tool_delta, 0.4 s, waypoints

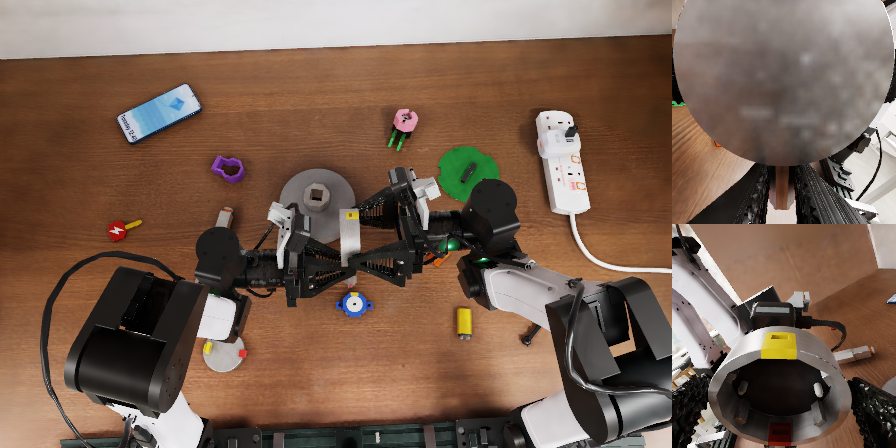R 17 702 245, -100 0 -6, -5 51 86, 94. L 9 751 217, 100 0 3, 3 -50 -86, 18. Camera 906, -1 94 35, 100 1 0

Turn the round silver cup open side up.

R501502500499501500500 L501498500502501500486
